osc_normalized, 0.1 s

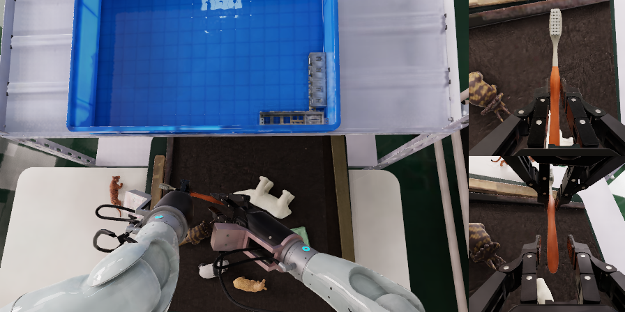R 497 134 182, 39 73 -57, 90 -17 40, 31. L 516 205 165, 33 13 -94, 94 -16 31, 12. Camera 446 8 895, 23 11 -97, 7 -99 -10

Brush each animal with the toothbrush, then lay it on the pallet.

[0.009, 0.014, -0.015, 0.000, 0.000, 0.000, 0.38, 0.000, 0.000, 0.000, 0.000, 0.000, 0.000, 1.00]
